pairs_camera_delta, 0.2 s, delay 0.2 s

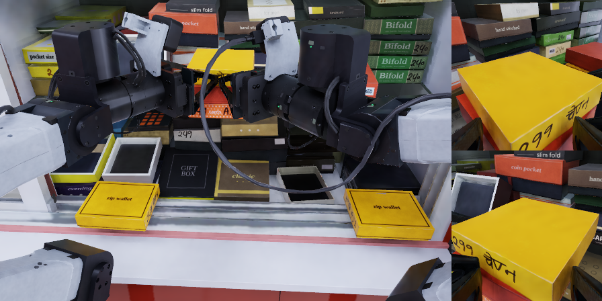R 26 -114 561, -53 -39 75, 85 -29 45, 66. L -49 -122 570, 67 -36 65, 75 35 -57, 66. Camera 504, 0 -85 -53

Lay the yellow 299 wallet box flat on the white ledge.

R: position x=-15 y=+2 z=-6 rotation rx=+0.0 ry=-4.6 rz=-1.3 grip=-5 | L: position x=+16 y=+7 z=-3 rotation rx=-1.0 ry=+4.3 rz=+2.8 grip=-5
